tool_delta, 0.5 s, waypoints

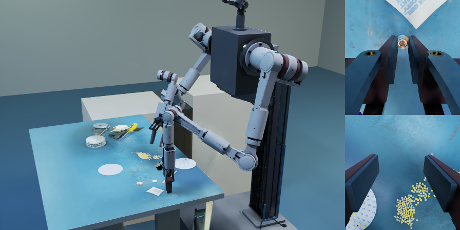R -75 778 1744, -27 90 -33, -79 -1 62, 50. L -16 864 1477, 0 100 -1, -22 1 97, 12. Camera 883, 0 34 94, 100 0 0

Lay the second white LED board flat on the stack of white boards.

R500500500500500500501 L500503500500500501513
